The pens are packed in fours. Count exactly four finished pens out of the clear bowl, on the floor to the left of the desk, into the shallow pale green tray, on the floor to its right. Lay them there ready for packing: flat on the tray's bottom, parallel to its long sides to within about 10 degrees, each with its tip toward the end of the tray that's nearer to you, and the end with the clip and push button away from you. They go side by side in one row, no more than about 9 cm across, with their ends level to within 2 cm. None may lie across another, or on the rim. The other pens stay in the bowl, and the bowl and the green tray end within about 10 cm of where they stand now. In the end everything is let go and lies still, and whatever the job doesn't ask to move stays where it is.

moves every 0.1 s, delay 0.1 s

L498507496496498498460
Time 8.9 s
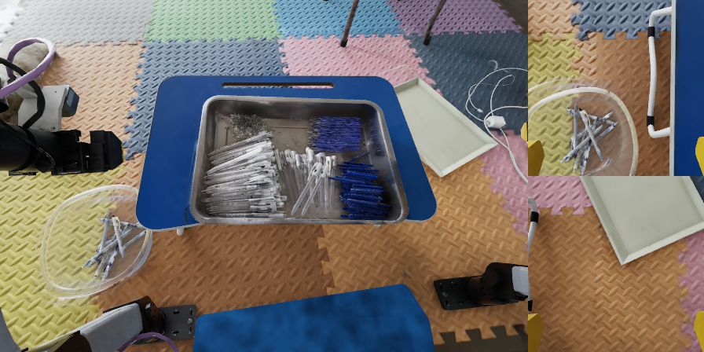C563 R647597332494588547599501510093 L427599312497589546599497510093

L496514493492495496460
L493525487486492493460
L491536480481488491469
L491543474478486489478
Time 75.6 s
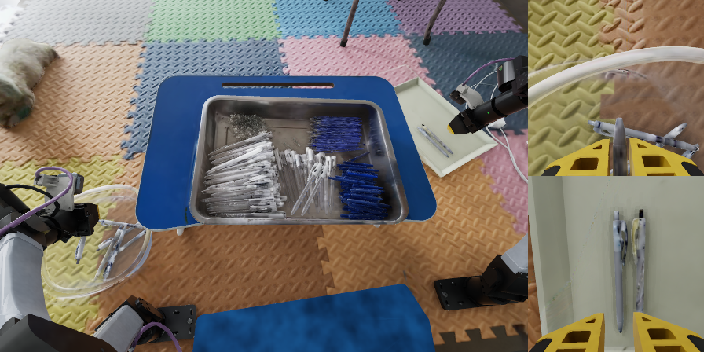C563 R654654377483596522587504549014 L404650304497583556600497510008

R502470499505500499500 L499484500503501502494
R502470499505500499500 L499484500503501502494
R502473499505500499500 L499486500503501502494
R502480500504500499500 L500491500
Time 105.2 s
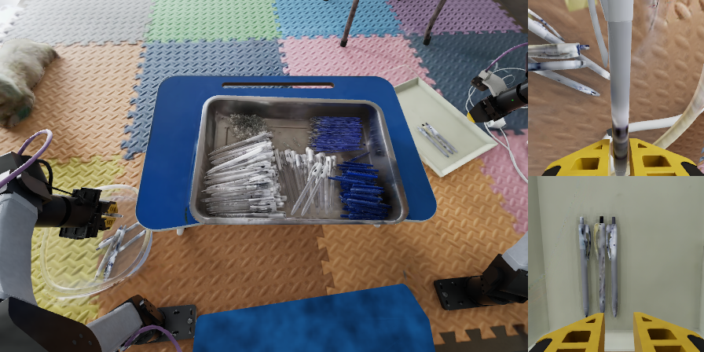C563 R664645382485595526587500550014 L420647299520594526512471595007

R499506499
R500505499
R500503500
hold
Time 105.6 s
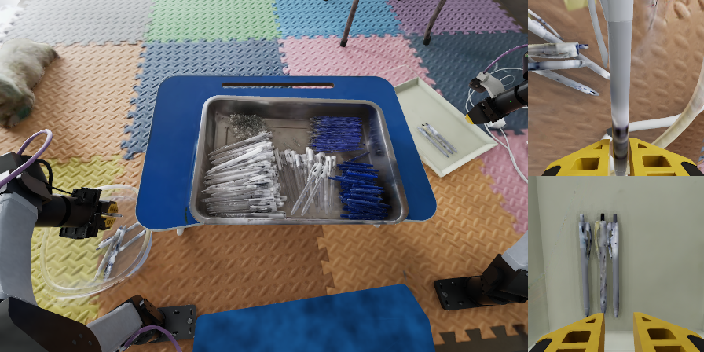C563 R664646381485596525587501550014 L420647300520594527512471595007

hold
hold
hold
R490492495499501503534 L501488500502503503494
R480484490499501505534 L502476500503507505494
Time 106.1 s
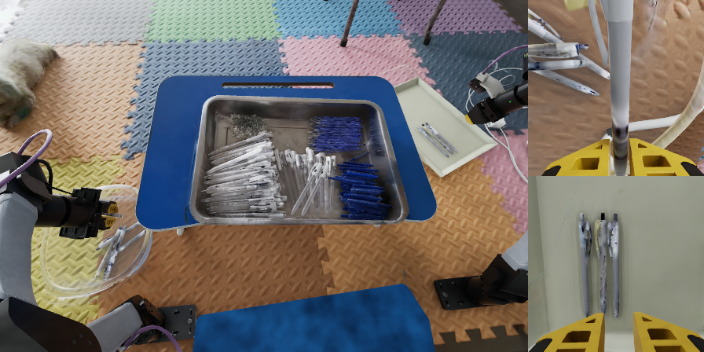C563 R664647381485596525587501550021 L420647300520594527512471595007

R464473482498501509518 L507456500505513509494
R452461474497502512500 L511441497507518511494
R442447470498502514500 L519433493508521513494
R454448477501502511500 L515455488504515510494
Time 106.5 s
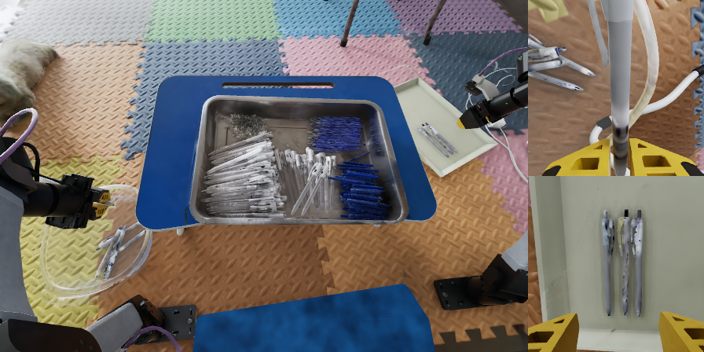C563 R657646377478596519586510549047 L420633303515593534524463590007

R455447474501503512500 L518459486502515509494
R453451471499503513500 L522459487502516509494
R446449466497503515500 L528446492506518511494
R440445464497502516500 L535443494508519510494
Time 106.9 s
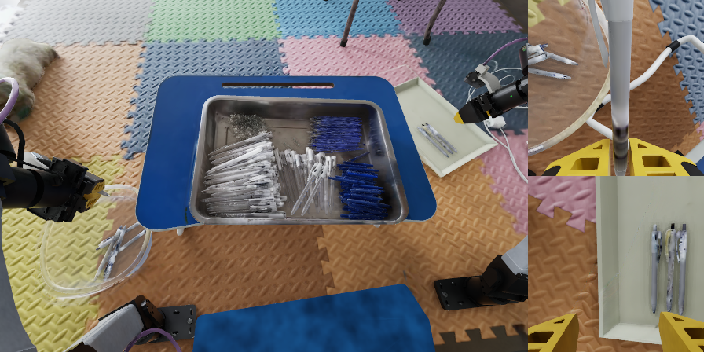C563 R645635372468593519585520549047 L426616304514591539542459581007

R454454471499502513500 L525464490504512507494
R456454470499503513500 L528468489504511506494
R454453469498503515500 L535471491504511504494
R447448465497503517500 L548462496507514503494
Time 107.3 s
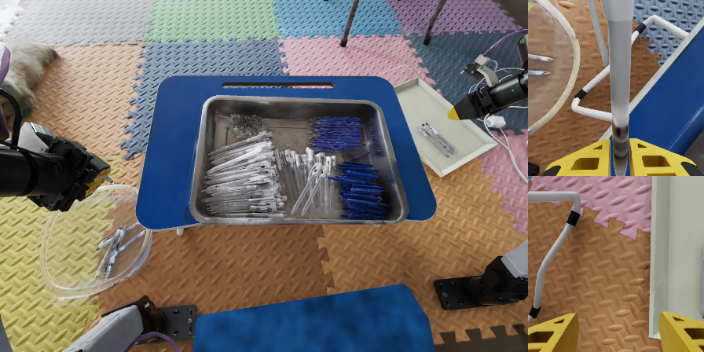C563 R631625366457589517582531549047 L436602304516588545557455568007

R446448465498501517500 L546467497507511501494
R450449466499501517500 L539476498505506499494
R457452469500502516500 L534485500502503498494
R471462476500502512500 L520491501
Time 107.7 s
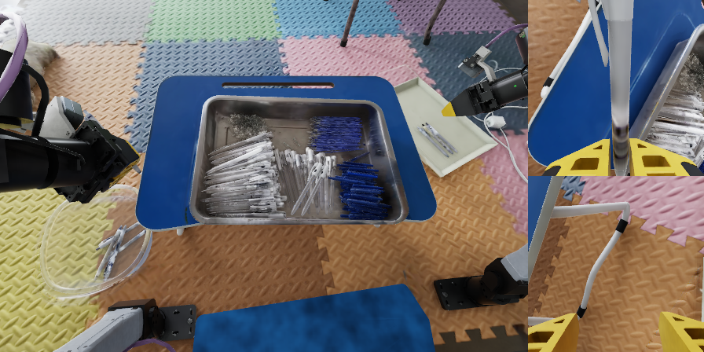C563 R617615359445582514577543548047 L454590304526583549569448551007

R471464476499502511500 L521492503502499498494
R468464476499501512500 L525492504502499497494
R462459472500501513500 L535488505504501496494
R470462475501501511500 L524489508505499497494
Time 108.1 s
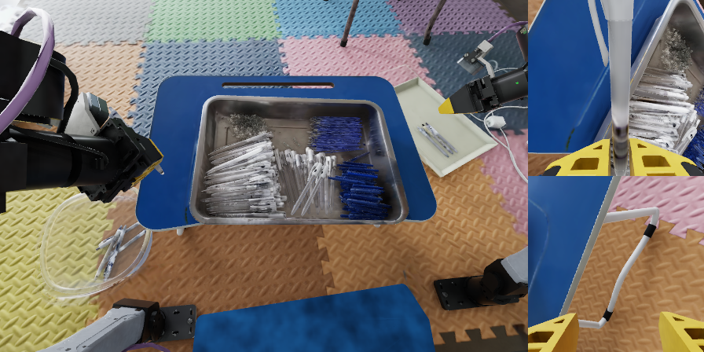C563 R608610355438577512573551546047 L464587303532582547570446546007

R470460475502501511500 L523489512506497496494
R469461476501501512500 L527488515508496495494
R464460476501501513500 L538485516509498493494
R470464480503500511500 L527486517509497494494
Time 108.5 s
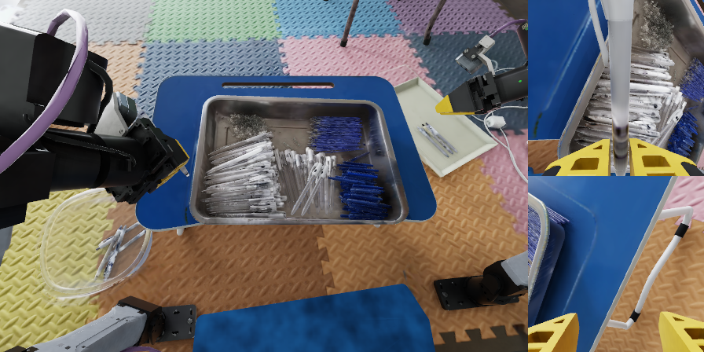C563 R600603349432572510568559544047 L475585302539580546570442542007

R471462481503500512500 L527487519509495492494
R470461481502500513500 L531487519509494491494
R464458478501499515500 L542487517510496490494
R470461480503498513500 L531492517508495492494
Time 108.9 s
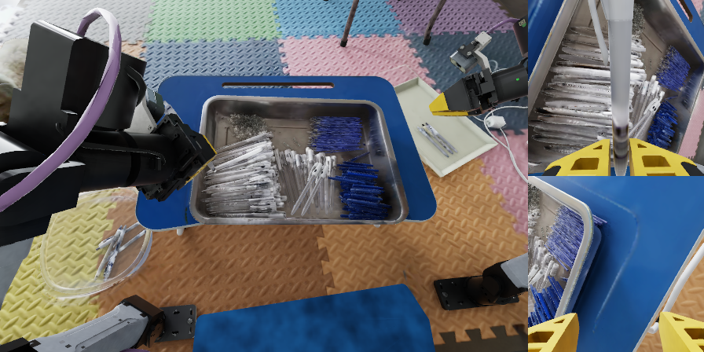C563 R591598344426567507563565542047 L485582303546575548566435537007

R472459480502497513500 L531495521507493491494
R472458479501495514500 L534495522508493489494
R467455477500494515500 L544494520509494487494
R472460480501494513500 L534494519508494490494
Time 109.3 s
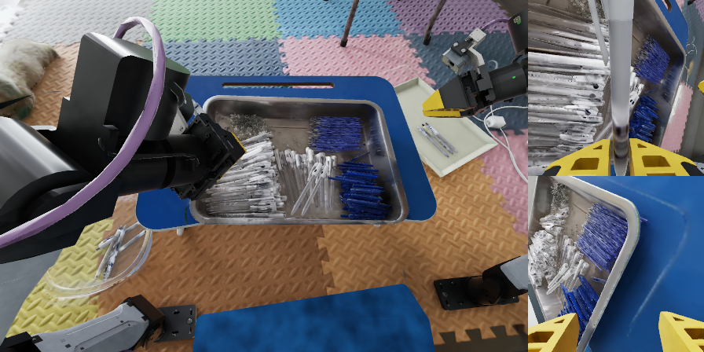C563 R583593340420561502556572541047 L496582303552570550562429535007

R475464482499493512500 L534491520509492488494
R477467485497493512500 L537490521510492487494
R474468483494491512500 L545492519510493485494
R479477483494492509500 L535492518509493487494
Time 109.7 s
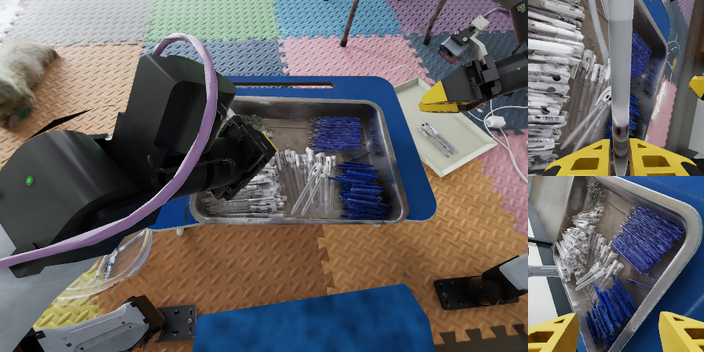C563 R576585336415552496546578543047 L508582305558563552555423532007

R481478481492492509500 L535491520510492486494
R482478480491491510500 L538490519511492485494
R479475478490490511500 L546490517512493484494
R483479480492491509500 L536491517510493486494
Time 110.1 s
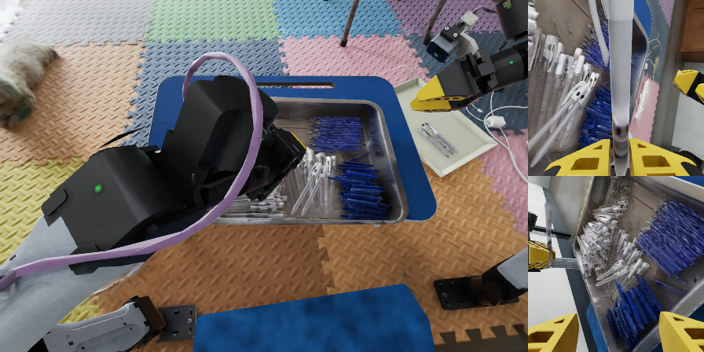C563 R570582334412546486537584540047 L519582306563555555547417528007

R483480480491491509500 L535490518511493486494
R482478480491491509500 L537489517512493485494
R480478479490490510500 L543490515513493484494
R483481480491492508500 L536492514511494486494
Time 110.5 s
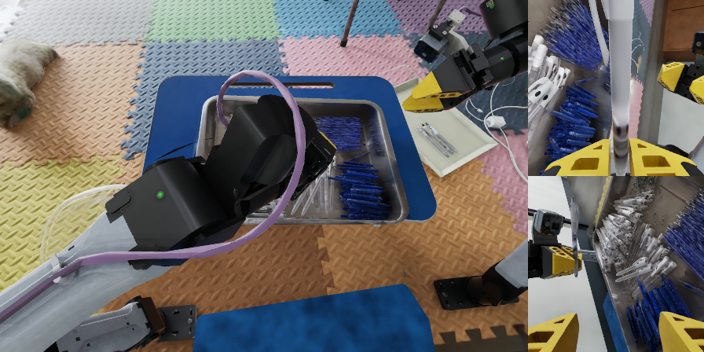C563 R565579331411538476528589537047 L530583308567545559540411523007

R483485480493494507500 L529491515511493487494
R483486482495496505500 L523488514511493488494
R481488483496496505500 L522488512511493489494
R483483483500497506500 L521492510509494490494
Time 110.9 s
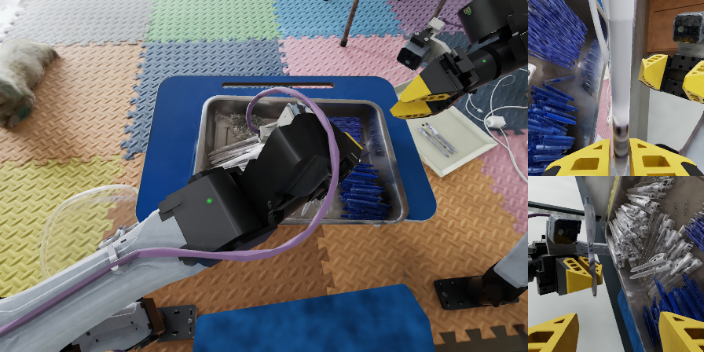C563 R560580328411533468524593529047 L540583309569536562533407516007

R487481485501497507500 L517495510508494492494
R491478485503498507500 L513496509507494493494
R493473484505498508500 L511495508507494493494
R494473483505498508500 L511496507507495494494
